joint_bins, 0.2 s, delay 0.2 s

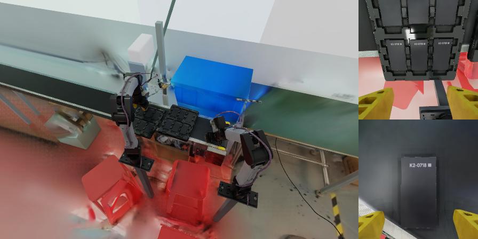R joints 34 95 47 -15 0 2, 302 -108 36, 39 26 -89, 53 -85 -1, 72. L joints 17 97 88 -82 -1 19, 285 397 169, -1 1 -100, -3 -100 -1, 57. Camera -375 -95 1023, 59 20 -78, 32 -95 0

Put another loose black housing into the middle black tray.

128 128 128 128 128 128 194 128 128 128 128 128 128 155
